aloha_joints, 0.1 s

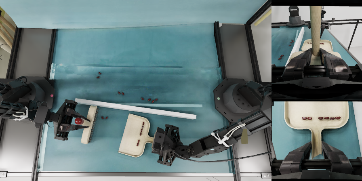R joints 39 17 31 -50 32 94, -187 -95 19, 12 50 -85, 97 -26 -1, 25. L joints -46 16 79 -37 -95 -2, -118 188 116, -17 -99 1, -99 17 0, 18. Camera -162 14 795, 25 -2 -97, 1 -100 3
[-0.811, 0.275, 1.378, -0.645, -1.658, -0.037, 0.28, 0.677, 0.303, 0.541, -0.879, 0.551, 1.649, 0.39]

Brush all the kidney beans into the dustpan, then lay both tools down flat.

[-0.810, 0.287, 1.381, -0.637, -1.659, -0.040, 0.00, 0.674, 0.323, 0.544, -0.863, 0.544, 1.646, 0.00]
